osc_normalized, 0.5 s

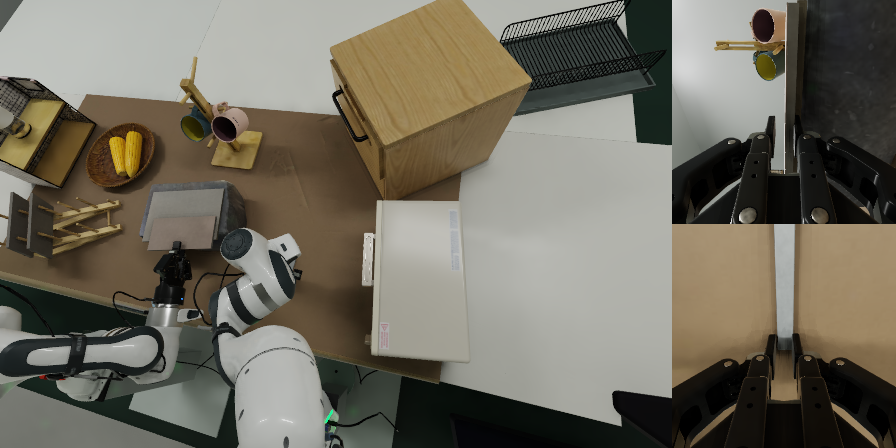R 366 -272 14, 0 -1 -100, -4 -100 1, 17. L 376 22 132, 98 19 0, 0 -1 -100, 19. Camera 255 -583 921, 30 20 -93, 20 -97 -15

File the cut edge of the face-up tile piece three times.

[0.000, -0.004, 0.044, -0.009, 0.000, -0.001, 1.00, -0.084, -0.018, 0.016, -0.022, 0.011, -0.001, -0.61]
